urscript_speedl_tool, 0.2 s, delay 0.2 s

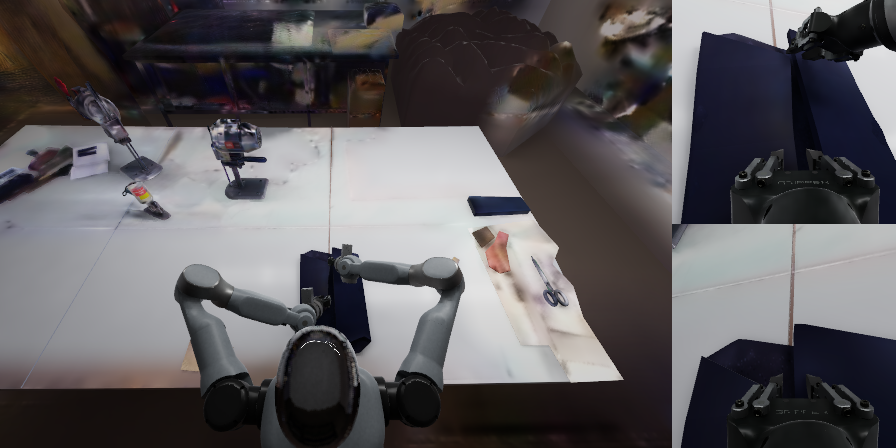R -13 1150 709, -24 77 59, 96 26 4, 27. L -41 1150 520, 25 74 62, 96 -26 -8, 28. Camera 1207, 0 77 63, 100 0 0

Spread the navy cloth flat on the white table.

speedl(in_tool([0.004, -0.002, -0.001, 0.00, 0.00, 0.00]), a=5) # right
rq_move(197) # right
speedl(in_tool([0.000, 0.002, 0.000, 0.00, 0.00, 0.00]), a=5) # left
rq_move(196) # left
